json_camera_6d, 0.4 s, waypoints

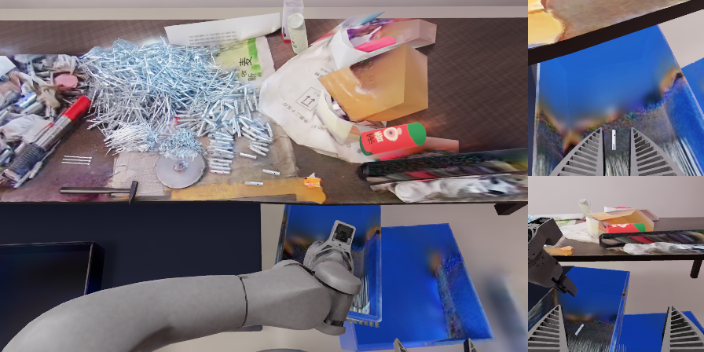R 308 310 545, 0 -61 79, 100 1 1, 119. L 167 187 775, 19 2 98, 92 34 -19, 29. Camera 964, 1 -52 -86
{"right": {"position": [0.308, 0.310, 0.545], "rotation": [0.013, -0.792, -0.611, 1.000, 0.009, 0.011], "gripper": 0.119}, "left": {"position": [0.167, 0.187, 0.775], "rotation": [0.335, -0.941, -0.044, 0.922, 0.337, -0.191], "gripper": 0.029}}

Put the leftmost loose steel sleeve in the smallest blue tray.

{"right": {"position": [0.308, 0.310, 0.545], "rotation": [0.013, -0.792, -0.611, 1.000, 0.009, 0.011], "gripper": 0.119}, "left": {"position": [0.167, 0.183, 0.770], "rotation": [0.333, -0.942, -0.044, 0.922, 0.335, -0.193], "gripper": 0.030}}
